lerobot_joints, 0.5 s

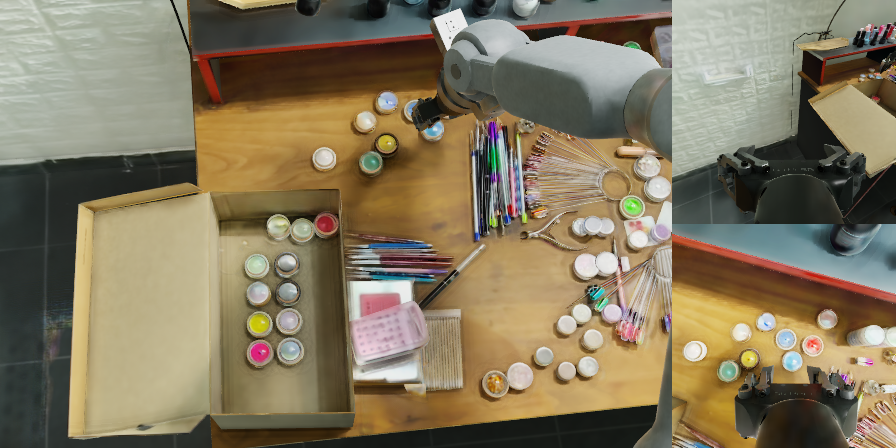R joints -136 -73 58 75 153 -33 14, 613 -189 64, 23 4 -97, 20 -98 0, 48. L joints 135 -41 -113 -91 -39 22 75, 296 595 266, 72 -37 -59, -46 -89 -1, 102. Camera 94 63 1201, 32 -6 -95, -18 -98 0
{"right_j1.pos": -136.4, "right_j2.pos": -73.2, "right_j3.pos": 58.0, "right_j4.pos": 75.2, "right_j5.pos": 152.7, "right_j6.pos": -33.0, "right_j7.pos": 14.4, "right_grip.pos": 48, "left_j1.pos": 135.1, "left_j2.pos": -41.0, "left_j3.pos": -112.6, "left_j4.pos": -91.3, "left_j5.pos": -38.7, "left_j6.pos": 22.5, "left_j7.pos": 75.4, "left_grip.pos": 100}

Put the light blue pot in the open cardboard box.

{"right_j1.pos": -139.5, "right_j2.pos": -71.8, "right_j3.pos": 60.8, "right_j4.pos": 73.7, "right_j5.pos": 152.1, "right_j6.pos": -32.0, "right_j7.pos": 17.2, "right_grip.pos": 48, "left_j1.pos": 135.1, "left_j2.pos": -41.0, "left_j3.pos": -112.6, "left_j4.pos": -91.3, "left_j5.pos": -38.7, "left_j6.pos": 22.5, "left_j7.pos": 75.4, "left_grip.pos": 100}
